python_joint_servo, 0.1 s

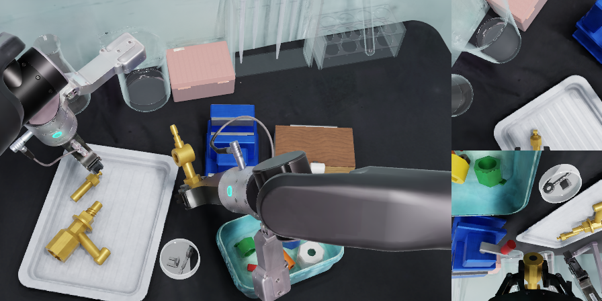R joints 73 28 -92 -93 -65 -22 46, 496 40 119, 51 35 -78, -39 91 16, 23. L joints -88 21 113 -46 -61 46 -36, 598 205 77, 22 -9 -97, -77 -63 -12, 33. Camera 98 59 852, 52 -8 -85, -15 -99 0
right.servo_j([1.268, 0.482, -1.603, -1.621, -1.127, -0.376, 0.808])
right.gripper.move(0.023)
left.servo_j([-1.543, 0.371, 1.979, -0.809, -1.061, 0.808, -0.621])
left.gripper.move(0.033)

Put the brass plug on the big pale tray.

right.servo_j([1.238, 0.417, -1.550, -1.538, -1.002, -0.340, 0.851])
right.gripper.move(0.010)
